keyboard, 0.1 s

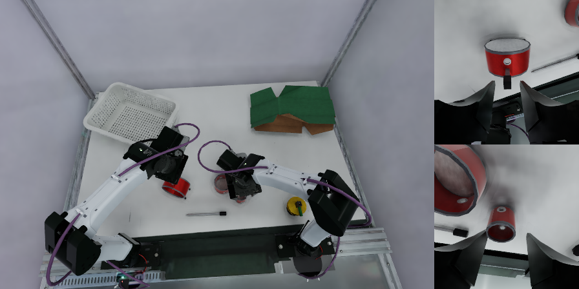R 102 915 280, 1 99 15, 97 -5 22, 62. L -158 807 311, 12 94 31, 93 0 -37, 43. Camera 959, 0 88 48, 100 0 0

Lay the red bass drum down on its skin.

R> d7 r7 w4 e1 j1 L> x1
